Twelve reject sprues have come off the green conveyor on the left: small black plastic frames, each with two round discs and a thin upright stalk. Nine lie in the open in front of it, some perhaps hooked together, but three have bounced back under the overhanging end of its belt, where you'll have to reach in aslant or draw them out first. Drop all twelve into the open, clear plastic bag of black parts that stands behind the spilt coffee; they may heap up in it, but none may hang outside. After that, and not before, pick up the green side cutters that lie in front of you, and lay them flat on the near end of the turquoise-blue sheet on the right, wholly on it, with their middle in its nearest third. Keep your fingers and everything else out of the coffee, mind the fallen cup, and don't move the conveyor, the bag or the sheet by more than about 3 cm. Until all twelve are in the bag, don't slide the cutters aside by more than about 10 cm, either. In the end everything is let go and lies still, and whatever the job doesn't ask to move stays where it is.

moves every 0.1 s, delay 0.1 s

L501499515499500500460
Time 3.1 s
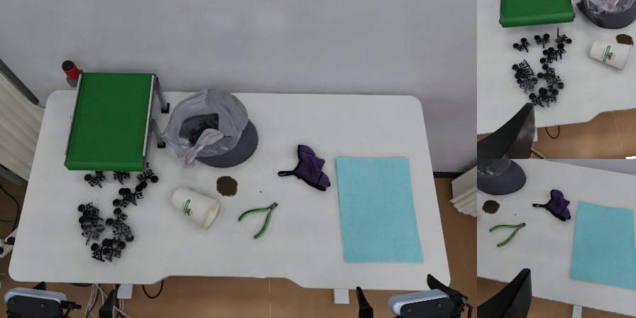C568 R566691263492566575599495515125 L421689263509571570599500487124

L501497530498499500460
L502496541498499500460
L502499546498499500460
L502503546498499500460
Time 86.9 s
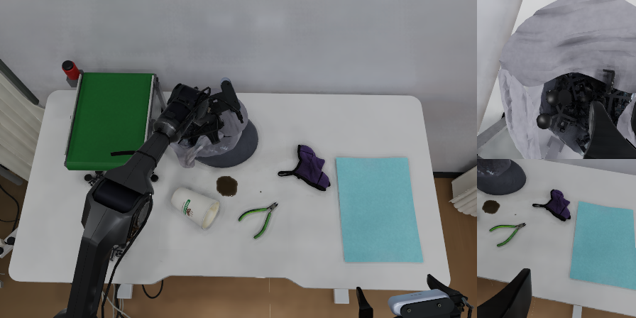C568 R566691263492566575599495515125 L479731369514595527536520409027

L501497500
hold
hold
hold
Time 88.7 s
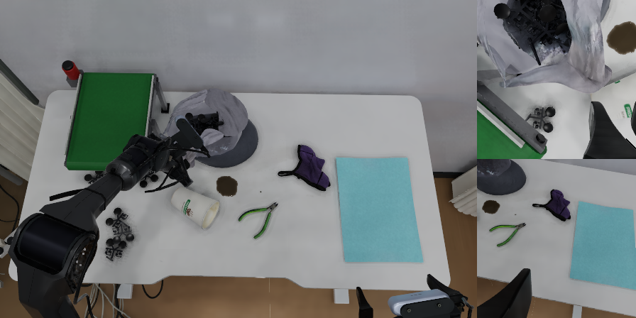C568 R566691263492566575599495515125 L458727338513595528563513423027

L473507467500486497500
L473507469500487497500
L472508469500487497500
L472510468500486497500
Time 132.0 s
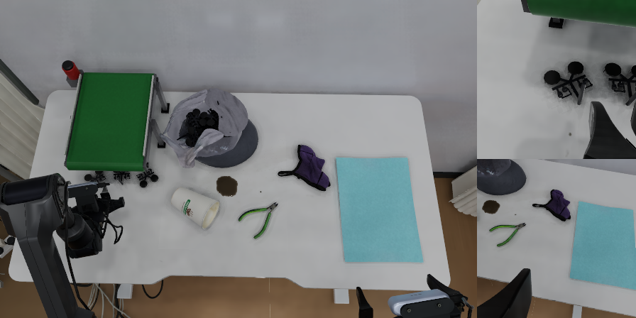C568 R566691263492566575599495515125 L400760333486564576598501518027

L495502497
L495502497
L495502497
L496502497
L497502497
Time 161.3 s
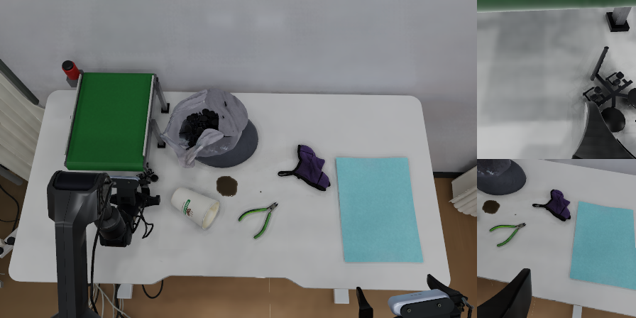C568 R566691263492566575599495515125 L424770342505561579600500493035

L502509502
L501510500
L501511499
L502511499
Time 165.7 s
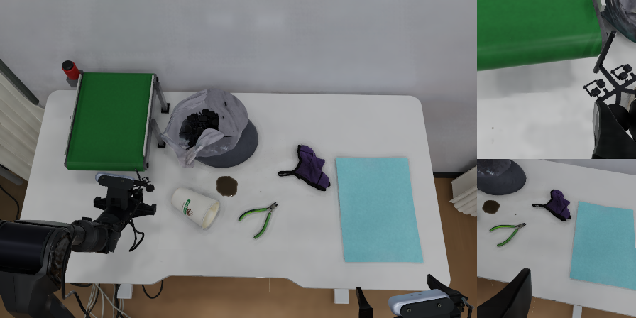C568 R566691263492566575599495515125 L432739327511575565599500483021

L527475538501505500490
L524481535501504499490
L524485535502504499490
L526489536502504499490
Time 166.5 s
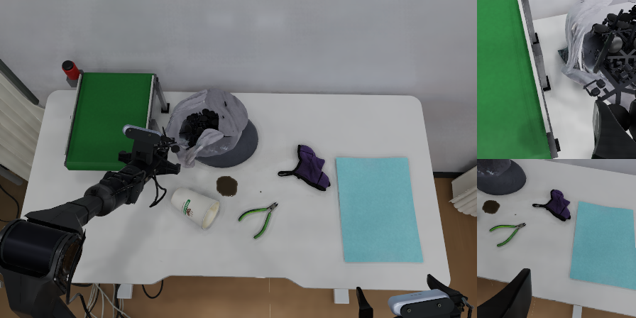C568 R566691263492566575599495515125 L448728349519573565596499473021

L528501537501504499490
L529504537501504499490
L526505533500503499490
L526510531500503500490
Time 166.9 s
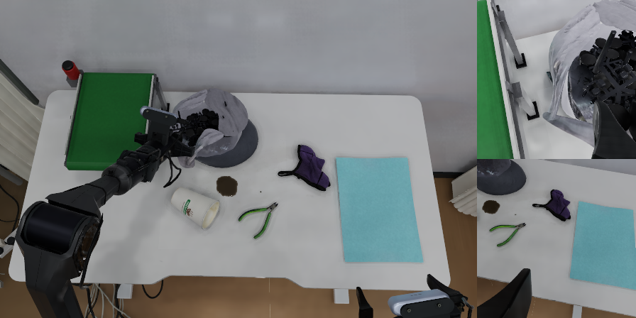C568 R566691263492566575599495515125 L457729361522573565595499469021

L524514529500503500490
L519512521
L513513513
L510523508
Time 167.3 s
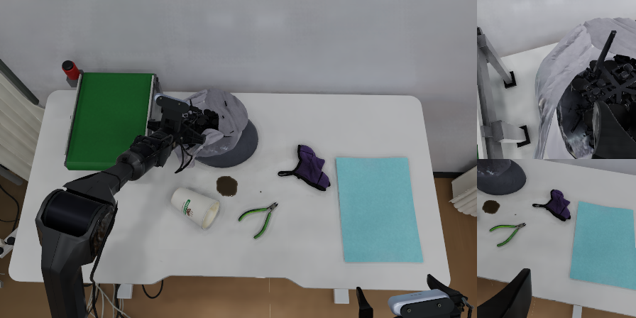C568 R566691263492566575599495515125 L463730369524572565594498467021

L507524503498501501515
L504523499497501501515
L502523496496501502512
L503510499
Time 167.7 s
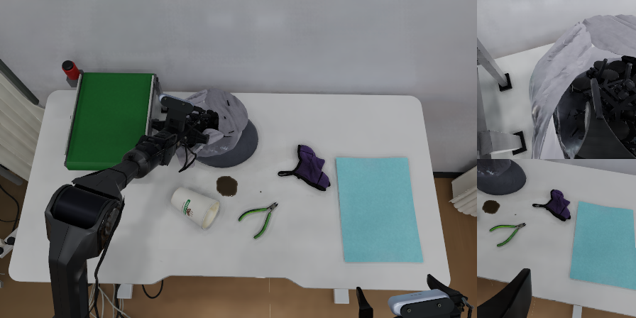C568 R566691263492566575599495515125 L465735370524572565594499466034

L503502500
L503502501
L503502501
L502486501
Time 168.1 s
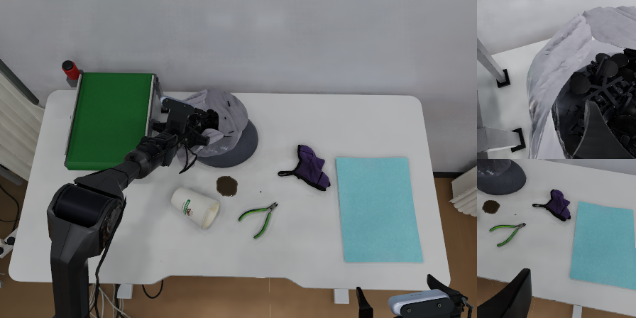C568 R566691263492566575599495515125 L465737370524573564594499466035

L501468502
L501470502
L501476504
L500487503
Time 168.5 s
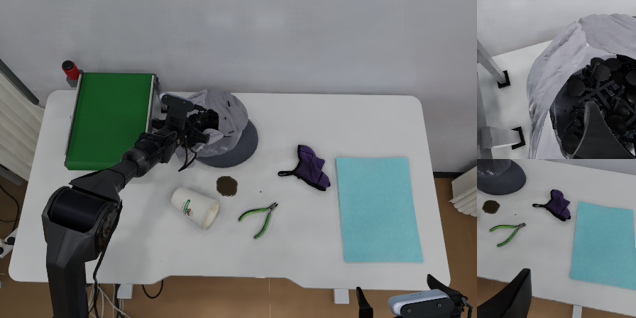C568 R566691263492566575599495515125 L465732370525574563594498465035

L500493502
L501493502
L501492502
L501493502
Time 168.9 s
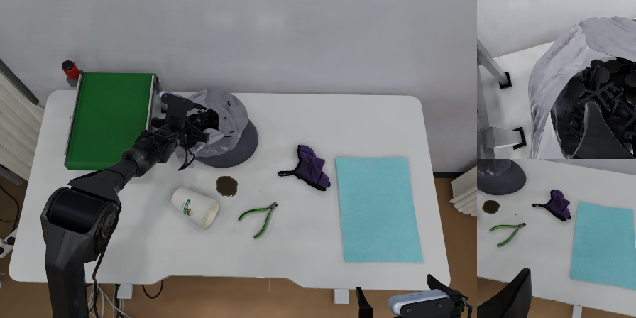C568 R566691263492566575599495515125 L465731370524574563594499466035

L500495502
L500497502
hold
hold
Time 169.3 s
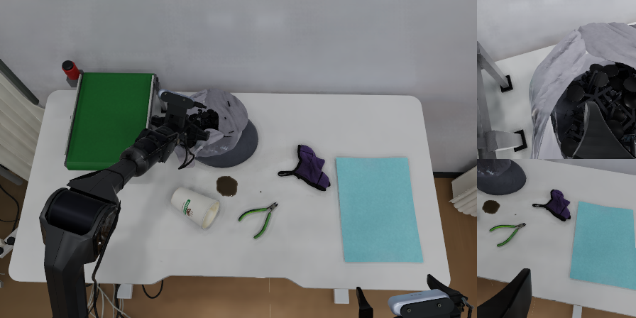C568 R566691263492566575599495515125 L465729370524573564594499466035

hold
hold
R501493508496505504460 L497493490501500499500
R501486516492510509460 L494485481
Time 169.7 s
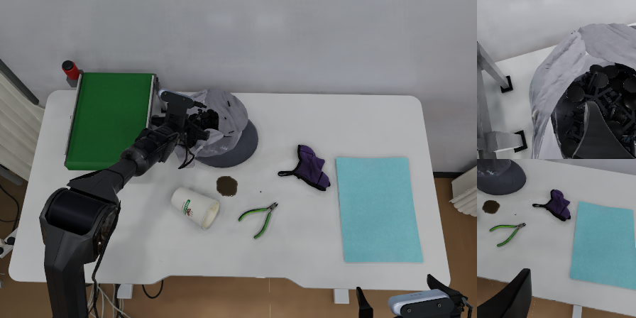C568 R566691263492567574599496515118 L465729370524573564594499466035

R502482525490514512460 L491483472502500499500
R502480530490516513460 L491484469503500498500
R503483534490517512460 L491487467503500498500
R503486536490517511476 L491488467503500499500
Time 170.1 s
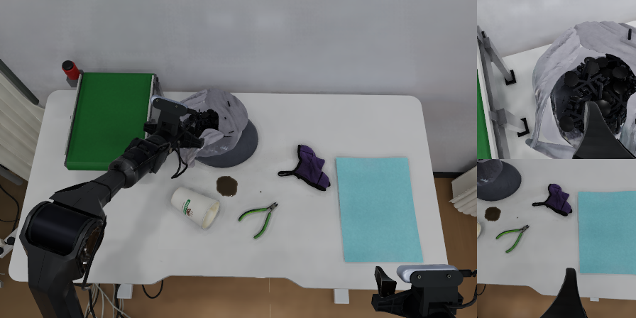C568 R566686271493575566600510500052 L462722362525571565594498465035

R502491540489517511492 L491489467503500499500
R499494543489517511500 L491490466503500499500
R499496531493512507500 L494494477
R494500530494509506500 L495496480502500499500
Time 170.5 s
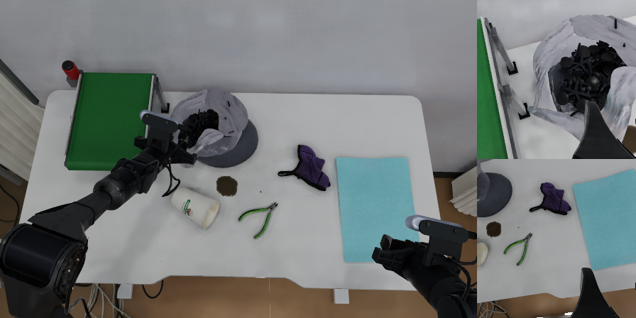C568 R566684283494583556596521479036 L459717351526569567594498465035

R489503532493507506500 L495496479
R487505536492506506500 L494496477502501499500
R484508537492507506500 L494497476
R482511536492506505500 L493497475502500499500
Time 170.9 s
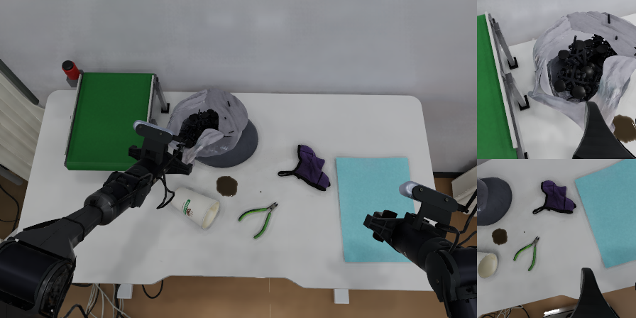C568 R563685293492587548592525469036 L457715344527568568593498464035

R481512534493507505500 L494497476502500499500
R481515532493507504500 L496499484
R479519532492507503500 L498500493
R480519529493506503500 L499502497
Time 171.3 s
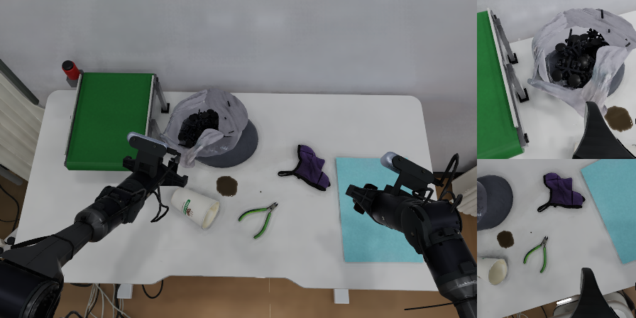C568 R557691304490592538587526459036 L456713338528567569593498464035

R479521527494506502500 L499502498
R478524526494506502500 L499503498
R478523524494505502500 L499503498
R478525522494505501500 L499502498
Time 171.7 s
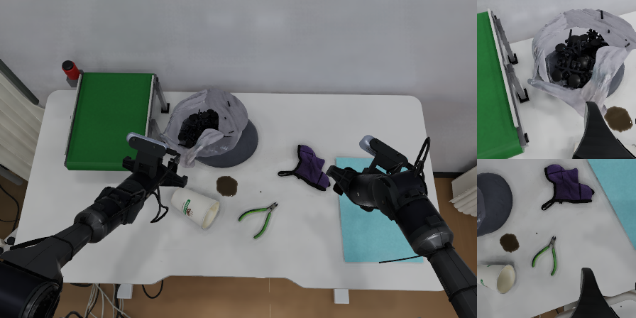C568 R550700313490595530583525450036 L456713338528566569593498464035

R477527520494505501500 L499502499
R477527518494505501500
R478529516495506500500
R477531514495506500500
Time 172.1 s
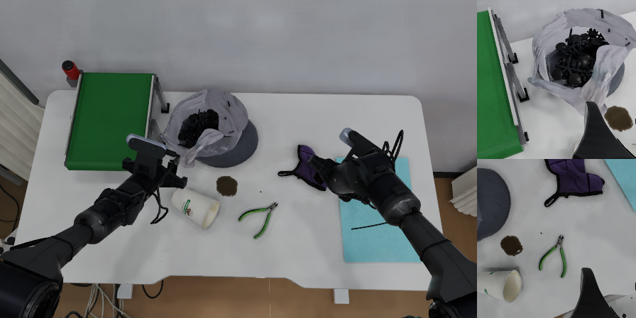C568 R543709319490597523580521444036 L456713338528566569593498464035

R478530513495505500500
R478532511495505499500
R478533510495505499500
R479532508495505499500
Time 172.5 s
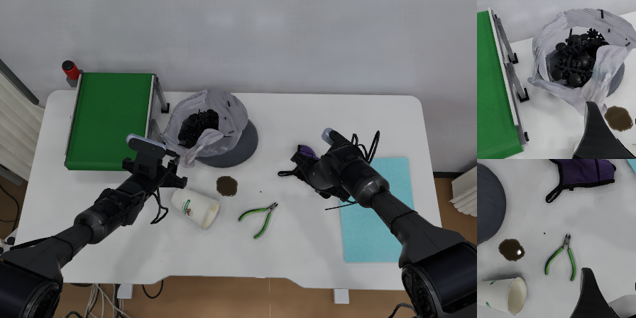C568 R536721323492598516576517437036 L456713338528566570593498464035

R479533506496504499500
R479534504496504498500
R480534503496504498500
R481535501496504498500
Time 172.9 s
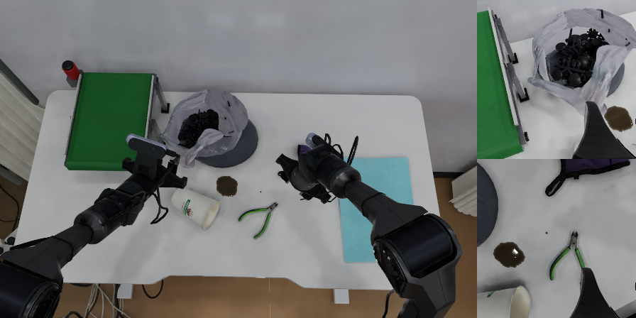C568 R529733324494599510573511432036 L456713338528566570593498464035

R482536500496505498500
R483534499496504498500
R483535497496504498500
R484535495497504498500
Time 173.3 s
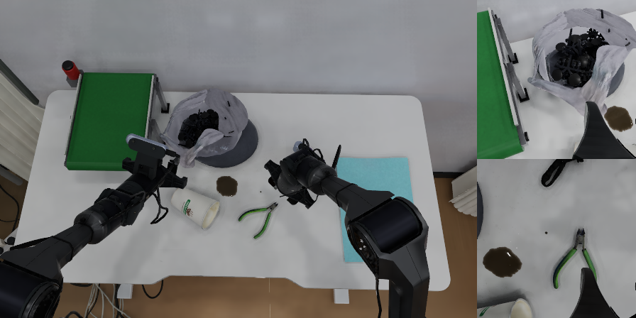C568 R524745324496600505569506428036 L456713338528566570593498464035

R485533495497504498500
R489523496498502498500
R492518497499502498500
R493516497
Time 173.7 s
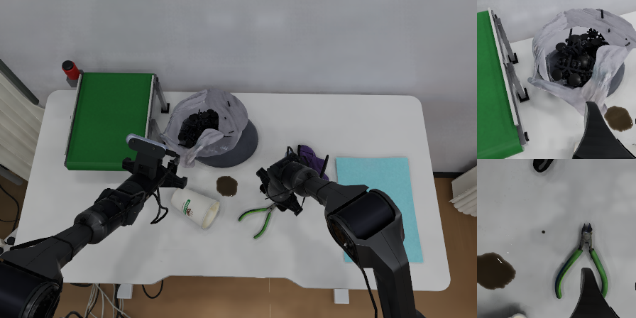C568 R519755322499600501566501425036 L456713338528566570593498464035

R493516497499501499500
R494514497499501499500
R495511497
R496509497499501499500
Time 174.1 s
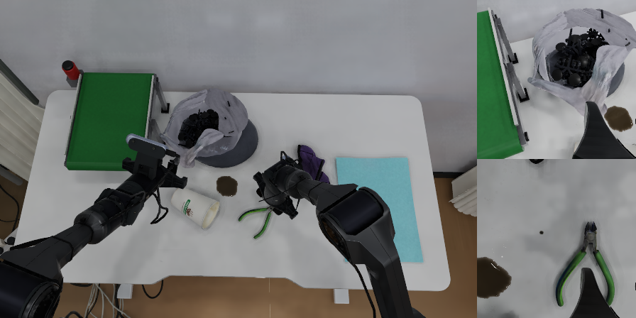C568 R518761321500600499564500423036 L456713338528566570593498464035

R496508498
R496508498
R496508497499501499500
R496506498
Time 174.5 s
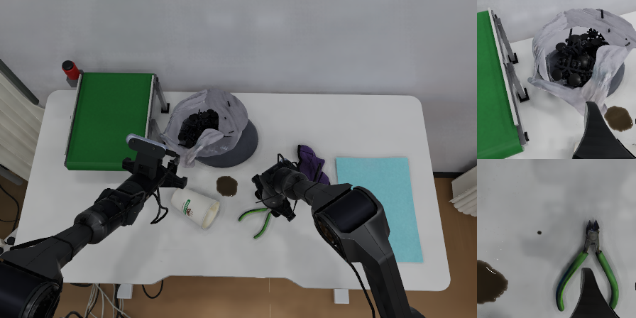C568 R517764320500600498563498423036 L456713338528566570593498464035

R497503499
R498501499
hold
hold
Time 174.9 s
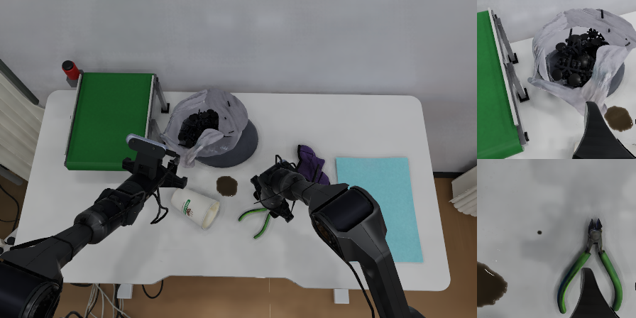C568 R516765320501600498563498422036 L456713338528566570593498464035

hold
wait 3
R501503501
R501506501500498500500
R502508502
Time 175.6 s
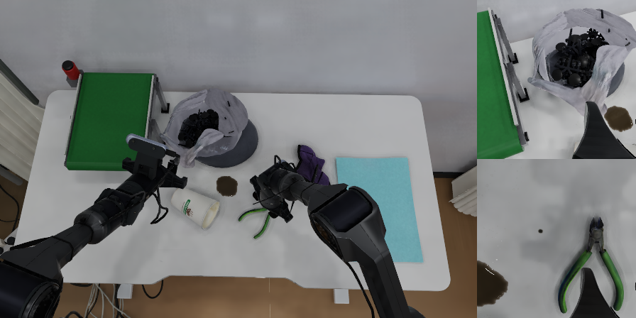C568 R516765320501600498563498422036 L456713338528566570593498464035

R502509502500498499500
R502508503501497500500
R502508503
R502508503501497500500
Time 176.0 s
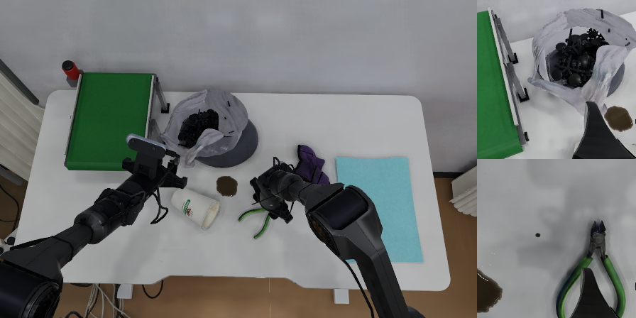C568 R516768320502600498564497423036 L456713338528566570593498464035

R502509502
R502507502
R501506503
R501507502
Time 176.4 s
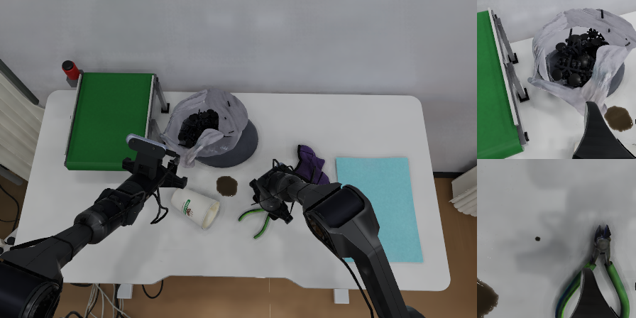C568 R516771320502600498566497425036 L456713338528566570593498464035

R501508502
R501509502
R501509502
R501506502
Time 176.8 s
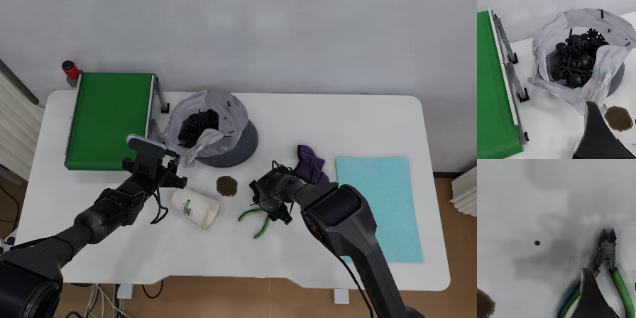C568 R516774320502600498566497425036 L456713338528566570593498464035

R501506502
R501507502
R501508502
R502509502
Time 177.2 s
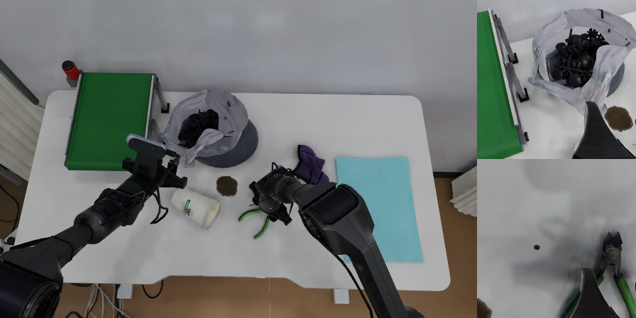C568 R516776320502600498566497425036 L456713338528566570593498464035

R502508502
R502508502
R500500500
R500500500
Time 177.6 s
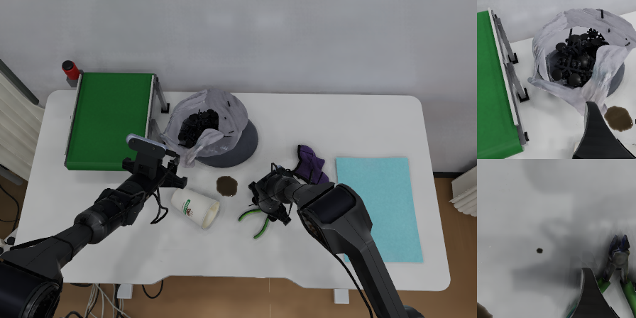C568 R516777320501600499566498425036 L456713338528566570593498464035

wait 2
R502500500500500500494
R502500500500500500494
R501500500500500500467
R501500499500500500469
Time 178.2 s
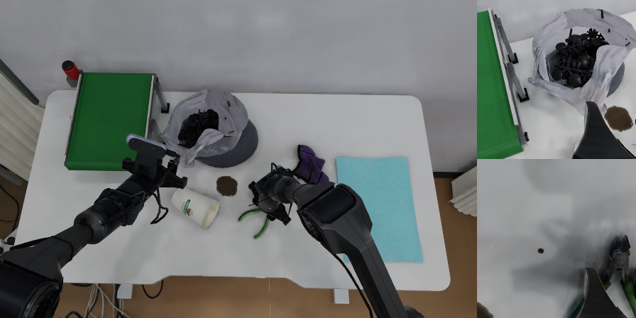C568 R516777321501600499566498425023 L456713338528566570593498464035

R501500499500500500485
R501500499499500500490
R501500499500500500490
R501500499500500500490
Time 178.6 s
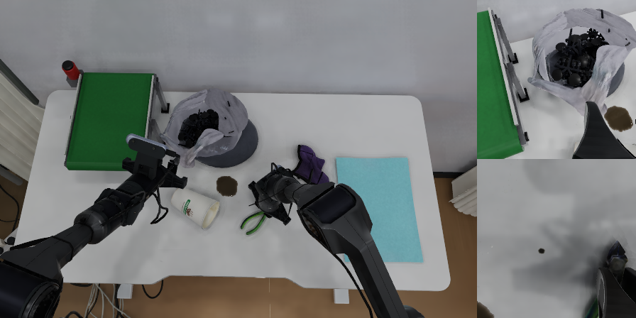C568 R516777321501600499566498425011 L456713338528566570593498464035

R500490499
R501480499
R500461500
R499446502
R499458501
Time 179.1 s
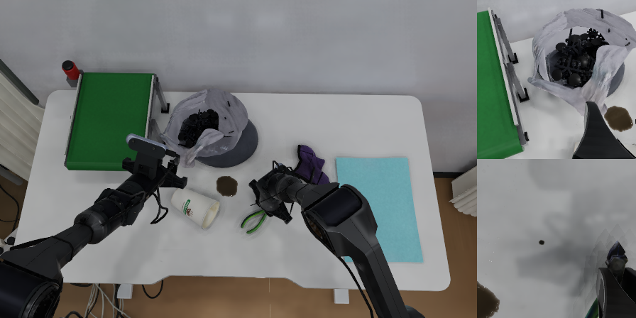C568 R516771321501600500566499425011 L456713338528566570593498464035

R500477499
R500492497
R501497497
R500496498
